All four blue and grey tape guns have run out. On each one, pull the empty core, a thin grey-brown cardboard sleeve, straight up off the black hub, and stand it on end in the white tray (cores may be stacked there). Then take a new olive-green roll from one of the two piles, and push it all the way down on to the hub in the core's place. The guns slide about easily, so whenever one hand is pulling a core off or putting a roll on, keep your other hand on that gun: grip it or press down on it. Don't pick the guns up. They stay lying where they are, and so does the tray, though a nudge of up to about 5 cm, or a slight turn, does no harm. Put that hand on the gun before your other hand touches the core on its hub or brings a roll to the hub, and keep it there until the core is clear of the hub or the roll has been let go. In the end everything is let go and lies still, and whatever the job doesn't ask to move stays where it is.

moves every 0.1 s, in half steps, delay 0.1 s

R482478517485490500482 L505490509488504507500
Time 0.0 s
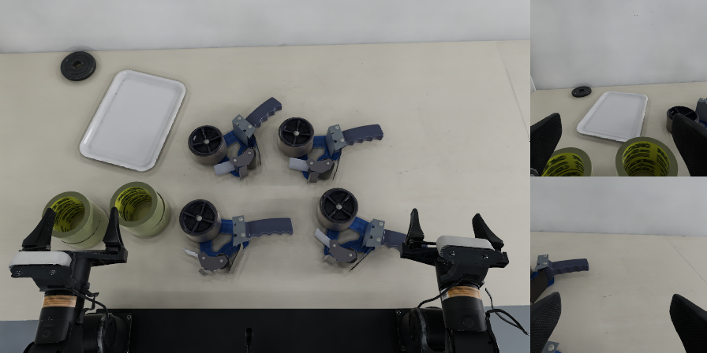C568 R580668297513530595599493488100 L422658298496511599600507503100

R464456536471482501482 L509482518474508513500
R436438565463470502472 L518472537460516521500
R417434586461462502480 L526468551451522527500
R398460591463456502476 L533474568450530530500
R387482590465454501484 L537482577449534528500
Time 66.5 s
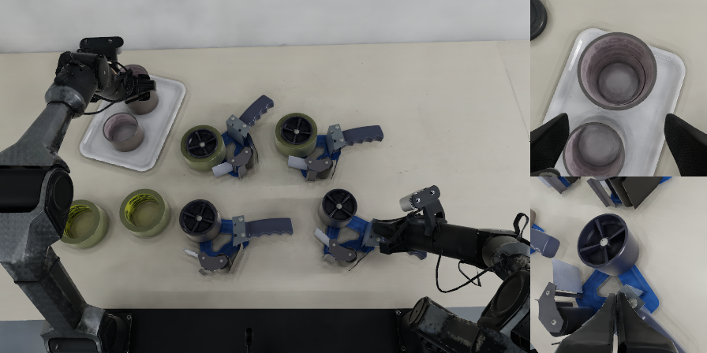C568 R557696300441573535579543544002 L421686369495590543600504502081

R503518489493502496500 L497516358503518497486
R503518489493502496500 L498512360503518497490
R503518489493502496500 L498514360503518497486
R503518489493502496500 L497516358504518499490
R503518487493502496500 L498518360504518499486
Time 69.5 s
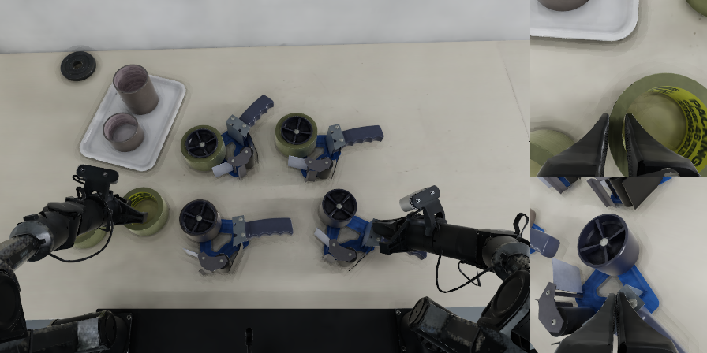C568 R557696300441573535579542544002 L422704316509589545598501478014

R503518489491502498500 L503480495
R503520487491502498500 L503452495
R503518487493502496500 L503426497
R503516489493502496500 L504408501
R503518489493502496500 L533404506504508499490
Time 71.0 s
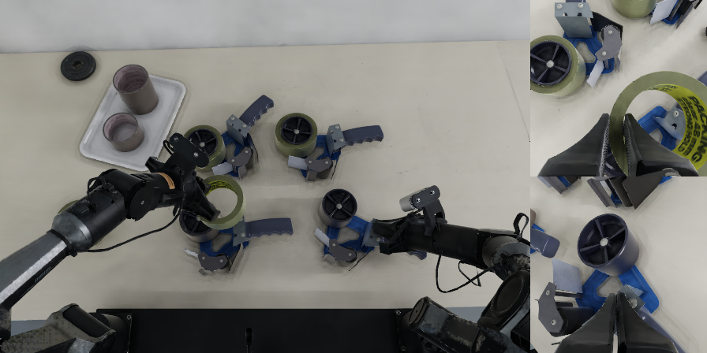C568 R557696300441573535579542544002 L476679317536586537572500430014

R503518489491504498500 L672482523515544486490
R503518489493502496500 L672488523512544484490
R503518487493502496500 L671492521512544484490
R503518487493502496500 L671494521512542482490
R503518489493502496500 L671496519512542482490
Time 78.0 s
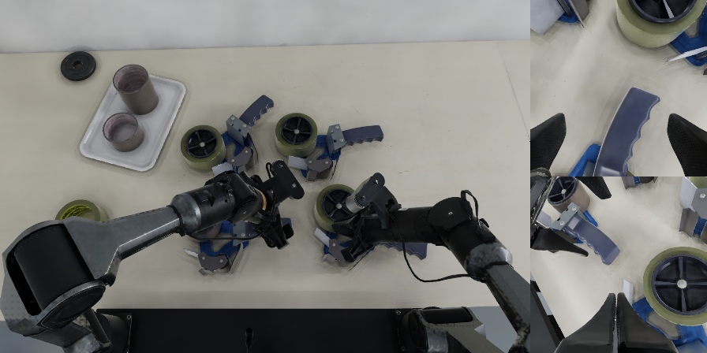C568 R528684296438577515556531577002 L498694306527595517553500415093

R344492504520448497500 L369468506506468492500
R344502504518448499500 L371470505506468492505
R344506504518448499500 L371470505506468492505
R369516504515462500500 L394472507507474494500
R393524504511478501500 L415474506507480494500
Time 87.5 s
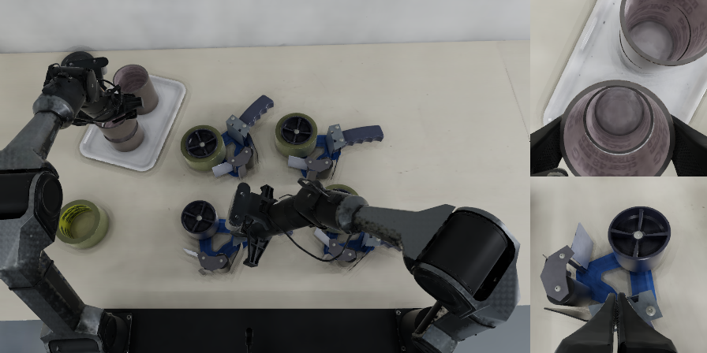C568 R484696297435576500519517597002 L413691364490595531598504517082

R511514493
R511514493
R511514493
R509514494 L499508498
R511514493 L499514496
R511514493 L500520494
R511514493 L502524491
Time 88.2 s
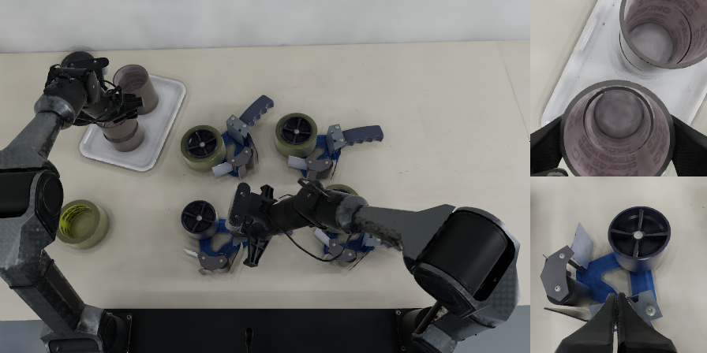C568 R484696297435576500519517597002 L413693365490594532598504517082

R509514494 L502520491498500501519
R509514494 L500512494498500501519
R511514493 L501506496498500501511
R511516493 L500506494
R511516493 L500506494
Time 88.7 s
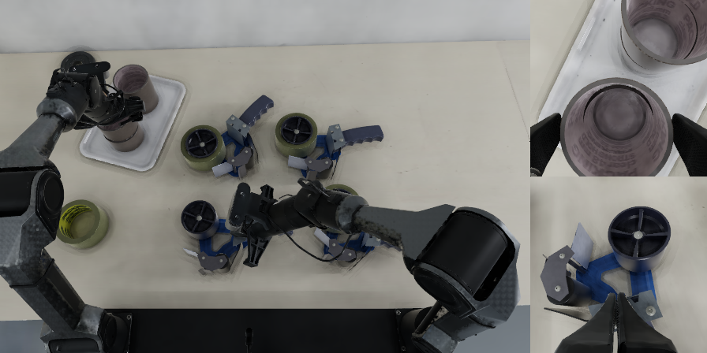C568 R484696297435576500519517597002 L413695364490594531598505518098

R511514493 L503506495
R511514493 L501472496
R511514493 L501436498
R511514493 L498420461499494498494
R509514494 L495412429503488497494
R509514494 L489446383503480497486
R511514493 L485482351501474496488
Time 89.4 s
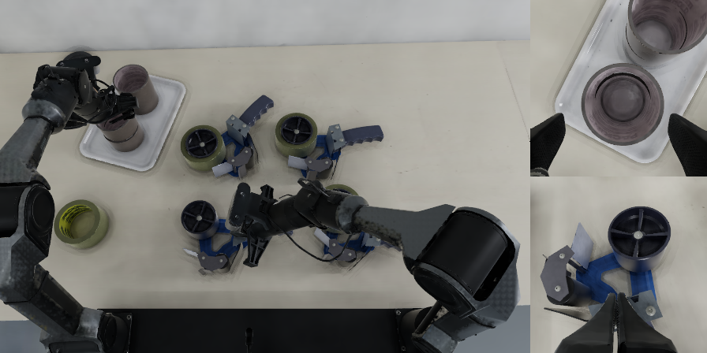C568 R484696297435576500519517597002 L413683351489594531597504524085

R511514493 L471508338503470495483
R511514493 L460514343506470498488
R511514493 L444522351508470500484
R511514493 L433528358508470500488
R509514494 L421538368508472500484
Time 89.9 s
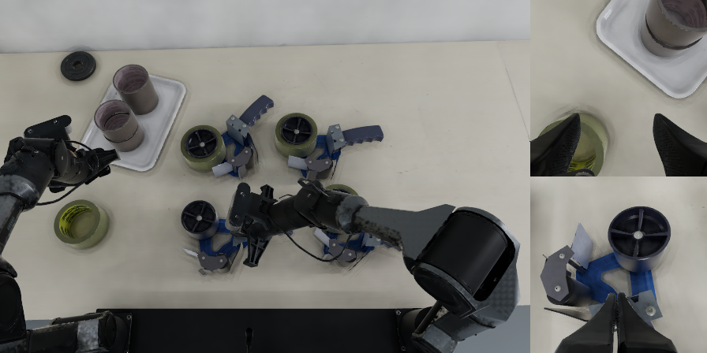C568 R484696297435576500519517597002 L402688317483594529589502545058

R509514494 L417542373508474500489
R511514493 L427538395506480500489
R511516493 L440530415506484500493
R511514493 L465514453506490500500
R511514493 L483502482504496501500
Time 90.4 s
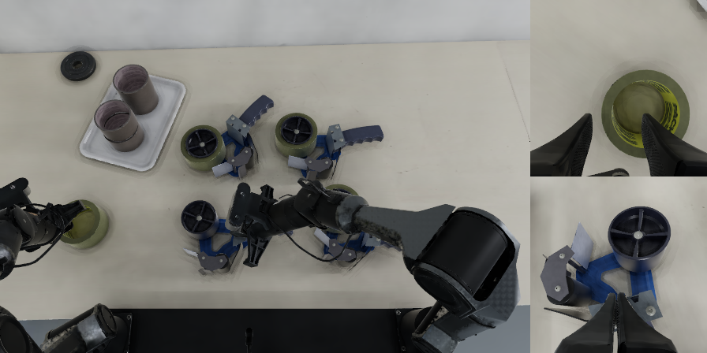C568 R484696297435576500519517597002 L390695298480594528583501556044

R511514493 L496496499
R509514494 L499494502
R509514494 L498494501
R511514493 L498494501
R511516493 L498496501
R511514493
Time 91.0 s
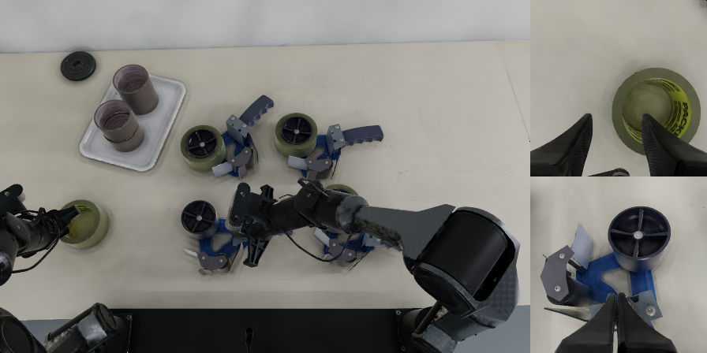C568 R484696297435576500519517597002 L389695298480593530582500557044

R511514493
R511514493
R511514493 L496522507
R511514493 L490546515
R509514494 L491564513
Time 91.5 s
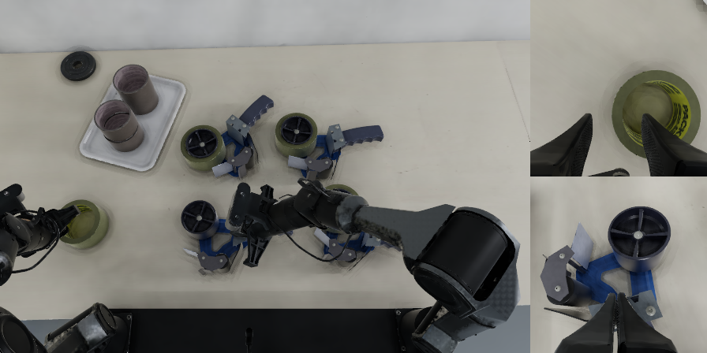C568 R484696297435576500519517597002 L388697299479593530582500557044

R509514494 L494572510
R511514493 L499550504
R511516493 L501526502
R511514493 L502512499500502500460
R511514493 L503510497498502499460
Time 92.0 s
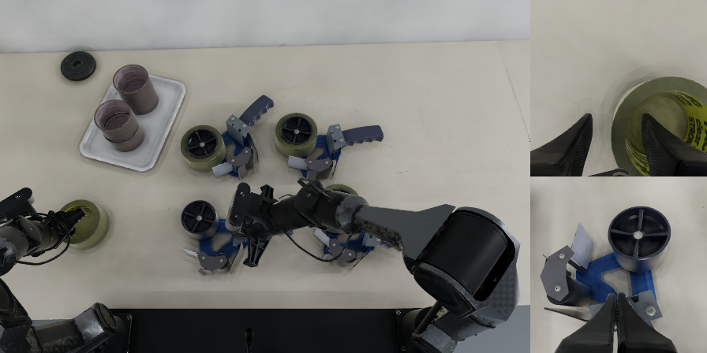C568 R484696297435576500519517597002 L387705301479593531582500557029

R511514493 L505510497498502499471
R509514494 L505510495498500499486
R509514494 L505508495498500499487
R511514493 L505508495498500499487
R511516493 L505508495497498497487
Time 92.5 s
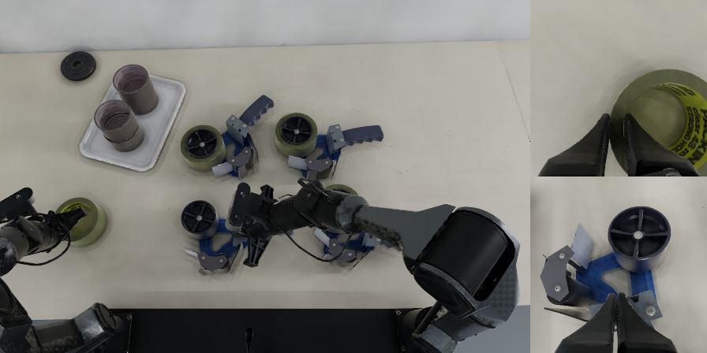C568 R484696297435576500519517597002 L387705301478592532583500557013

R511514493 L505482495
R511514493 L505458495
R511514493 L524430498500512500490
R511514493 L539410508505526505490
R509514494 L573414518510546508490
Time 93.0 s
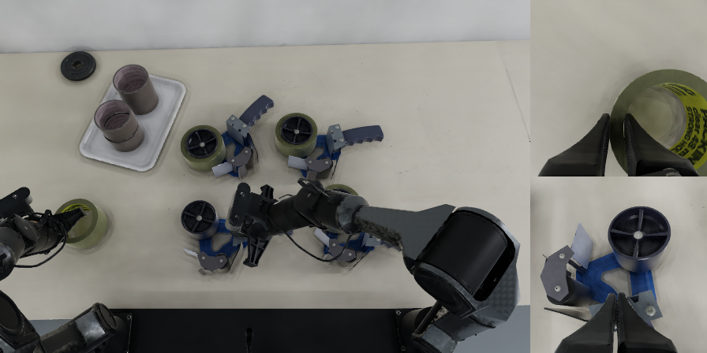C568 R484696297435576500519517597002 L391698299481593531585500553013

R509514494 L601428523512562507490
R511514493 L618440524516570506490
R511516493 L626448522516574504490
R511516493 L627456520517574502490
R511514493 L627462518516574500490
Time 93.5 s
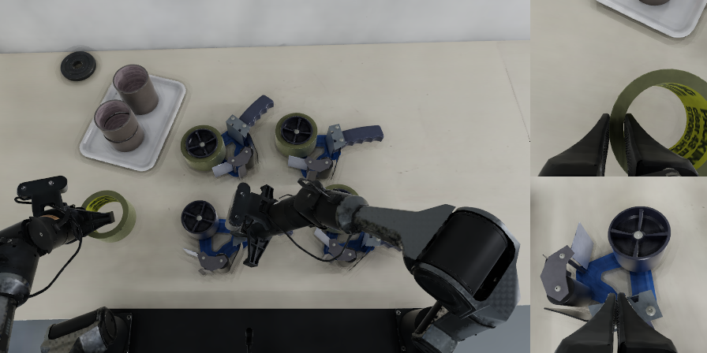C568 R484696297435576500519517597002 L414687304496589545600501507013

R511514493 L629470517518574499490
R511514493 L629474517518574497490
R511514493 L629480519517572495490
R511514493 L630482523519570495490
R509514494 L612494526517550495490
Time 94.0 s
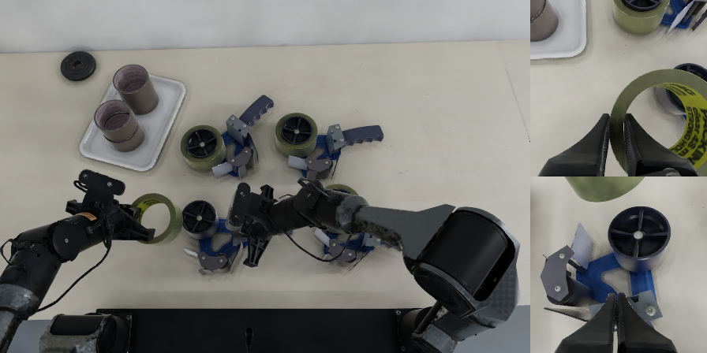C568 R484696297435576500519517597002 L440684306524585548590500456013

R509514494 L595508524513532494490
R509514494 L558502522509512495490
R511514493 L529496515507504496490
R511514493 L511492510505500497490
R511516493 L506490507
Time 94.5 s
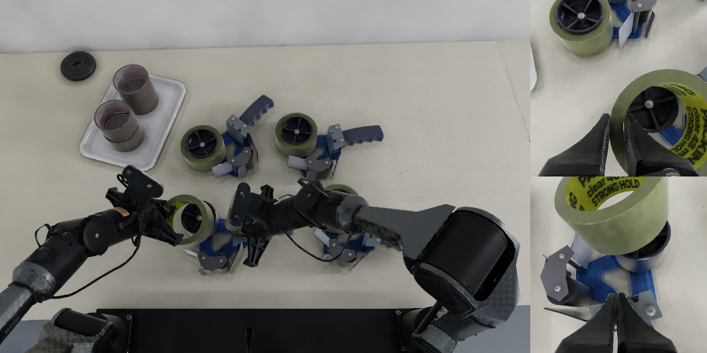C568 R484696297435576500519517597002 L451686308531583547583500444013

R511514493 L506490507
R511514493 L506490507
R511514493 L504490507
R511514493 L504492507
R511514493 L503492505
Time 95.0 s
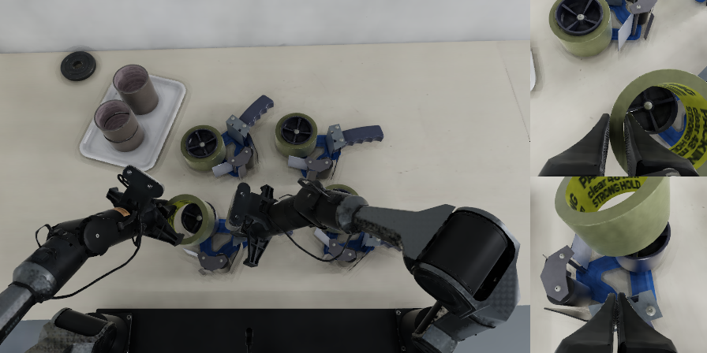C568 R484696297435576500519517597002 L452686308532582547583500444013

R509514494 L502494506
R509514494 L501496504
R511514493
R511514493
R511514493
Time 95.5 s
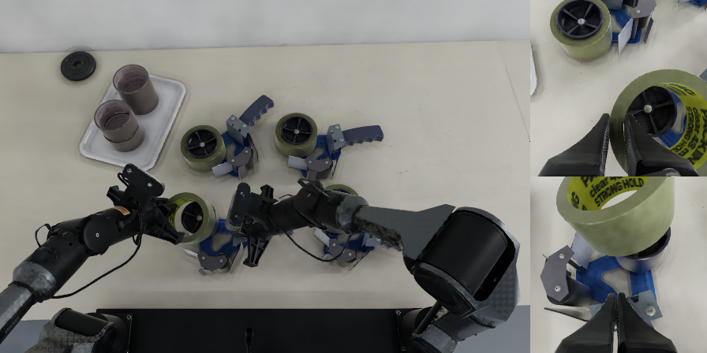C568 R484696297435576500519517597002 L452686309532582548582501443013

R511514493
R511514493 L501512504502500499490
R509514494 L502524508504500499490
R509514494 L505532509
R511514493 L506536509502500499490
R511514493 L509532510494500502490
R511516493 L511526510488502507490
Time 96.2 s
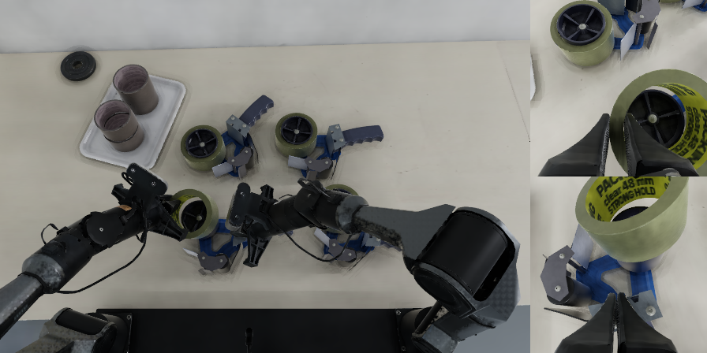C568 R484696297435576500519517597002 L454689313533580550582501443014

R511516493 L510532508475500515490
R511516493 L506536507464498522490
R510516491 L503538503468498521490
R510516491 L498544501474498517490
R508516492 L497534497484498510490
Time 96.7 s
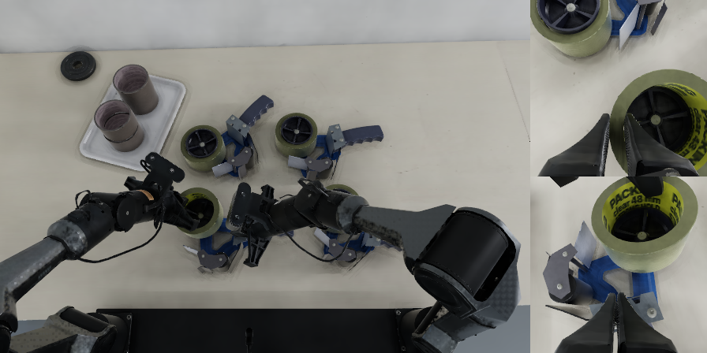C568 R484696297435576500520517597002 L456695315524590536583500444013

R509514494 L497520495491500506490
R511516493 L494510493495500503515
R510516491 L496506493497502503515
R509516494 L496506493497502503511
R509516494 L494508491495502503500
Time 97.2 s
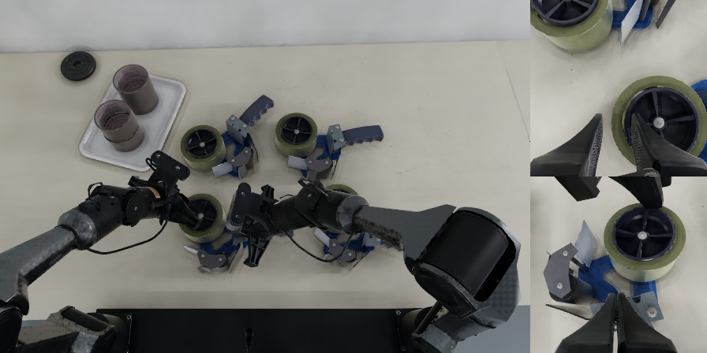C568 R484696297435576500520517597002 L456697315523591534583500444027

R511516493 L495508491
R511516493 L495508491
R508516492 L506490490497500503530
R509516494 L513474488498500501530
R511516493 L531476484500500500531
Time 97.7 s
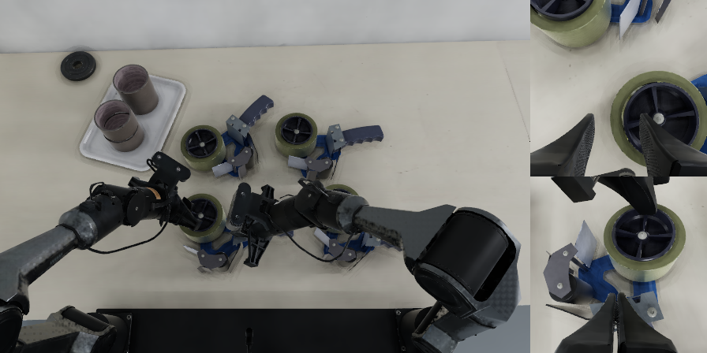C568 R484696297435576500520517597002 L456696314521593532583501444055

R509516494 L542482480501500498517
R508516492 L548494479501500498521
R509516494 L549500481501500498515
R509516494 L532514489501498498507
R510516491 L518528497
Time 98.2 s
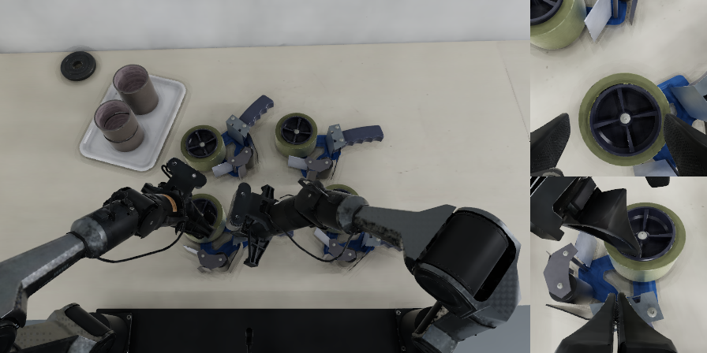C568 R484696297435576500520517597002 L464696309521593531583500444085

R508516492 L508536500
R509516494 L503540497
R511516493 L501528498
R510516491 L504514499
R509516494 L498512494
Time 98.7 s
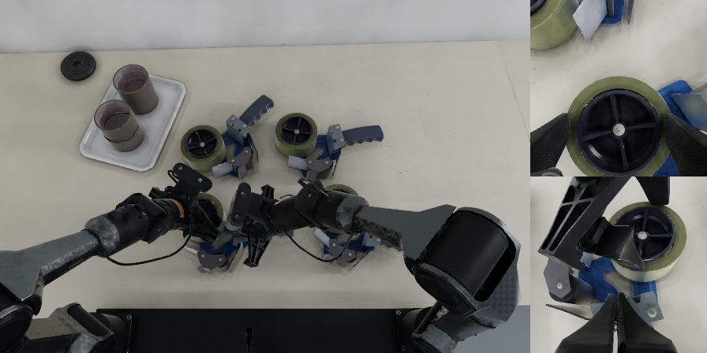C568 R484696297435576500520517597002 L466700310522592533583500445085

R509516494 L495512491
R510516491 L495512491
R509516494 L495512491
R509516494 L495512491
R509516494 L495512491
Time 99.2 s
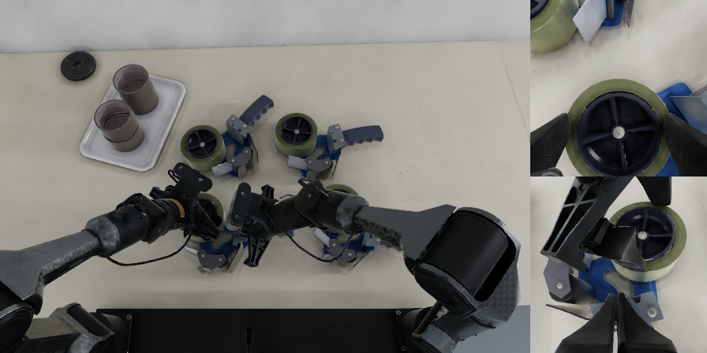C568 R484696297435576500520517597002 L466700311523591534583500445085

R509516494 L496480493
R509516494 L496448493500500500500
R507482494499498496506 L483420474500500500508
R505450497499500498506 L473400462503500497508
R526422487498500494540 L468406449501500498510
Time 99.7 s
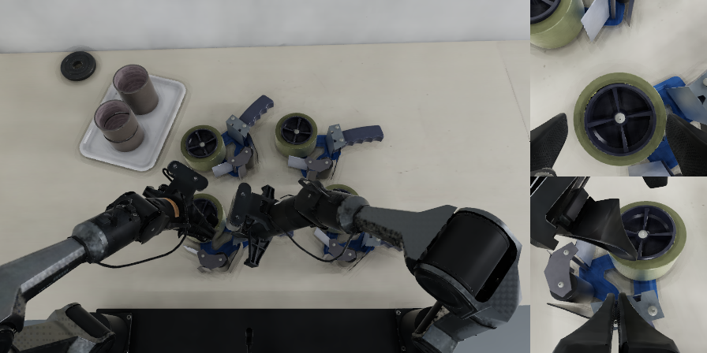C568 R486696296438578499521517596005 L463691307522592533583501445092

R538394480500496494540 L464418441499500498507
R547390473500496492540 L477448459
R555400473501496489540 L490472480
R536430486502498493540 L501486496
R516454498503498497529 L504488501
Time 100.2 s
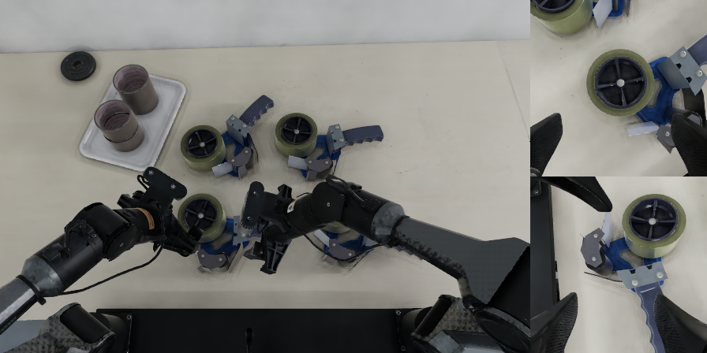C568 R496681290445583495519518596085 L458682300521592532583501445098

R500468506503500503514 L504488501
R494468510503500505500 L504488501
R492468510506500507500 L504490501
R492468510506500507500 L502494499
R494474508505500505500
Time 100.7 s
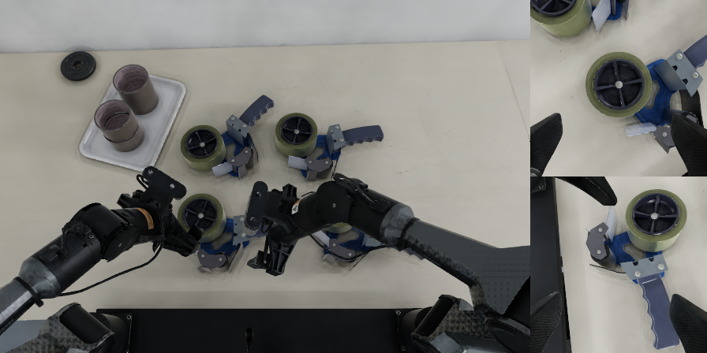C568 R496679290445583496519517597099 L459681300522592533583500445098

R497486505
R499494502
hold
hold
hold
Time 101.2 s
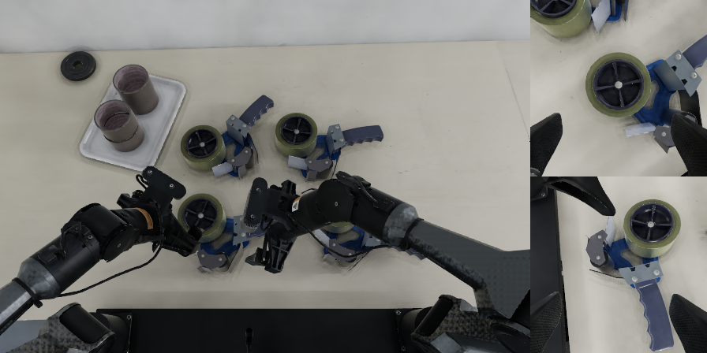C568 R495677291444583497519516597099 L459681300522592533583500445098

hold
hold
hold
hold
hold
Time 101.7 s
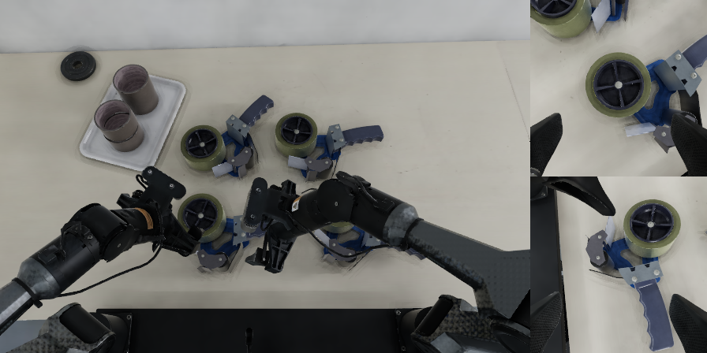C568 R495677291444583497519516597099 L459681300522592533583500445098

hold
hold
hold
hold
hold
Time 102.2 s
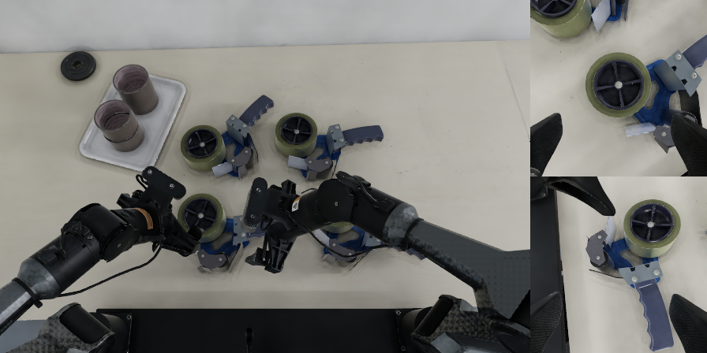C568 R495677291444583497519516597099 L459681300522592533583500445098

done
